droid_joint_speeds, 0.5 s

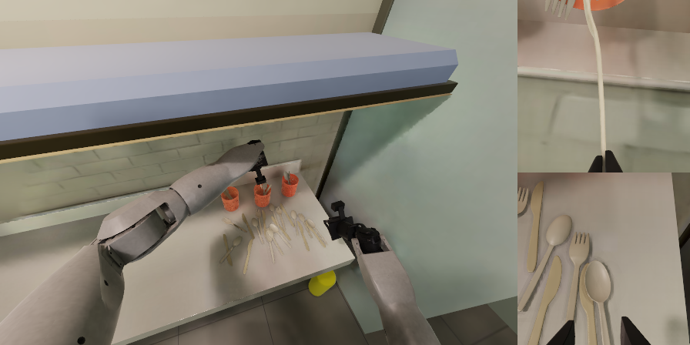R joints 8 -13 0 105 2 -45 22, 569 -238 159, 73 24 -65, 32 -95 2, 25. L joints 60 23 -69 -65 -65 -24 60, 808 78 257, 53 3 -85, -27 95 -13, 2. Torso joints -135. Base. Camera 157 61 849, 72 0 -70, 0 -100 0

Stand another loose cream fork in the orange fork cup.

[0.00, 0.00, 0.00, 0.00, -0.01, -0.01, 0.00, 0.72, -0.03, -0.02, -0.04, 0.06, -0.08, 0.05, -0.12, 1.00, 0.000, 0.000, 0.000, 0.000]
